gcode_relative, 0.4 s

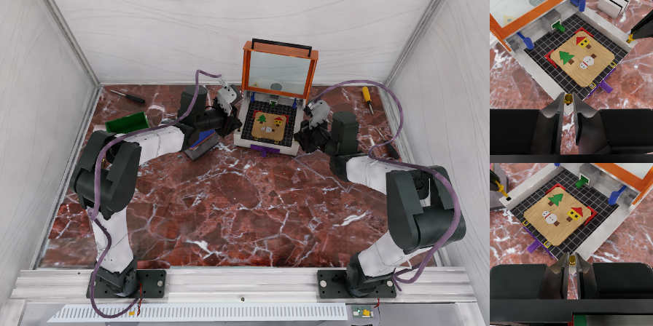R 423 -173 115, 77 51 -37, 55 -83 -1, 9. L 460 13 130, 52 -78 -36, -83 -55 0, 9. Camera -120 2 857, 51 -1 -86, 0 -100 1

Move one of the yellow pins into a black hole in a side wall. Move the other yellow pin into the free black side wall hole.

T1 G91 G1 X-0.6 Y0.1 Z-6.7 A-0.3 B0.9 C0.0 S0.0
T2 G91 G1 X0.2 Y0.4 Z0.0 A0.0 B0.0 C0.0 S0.0
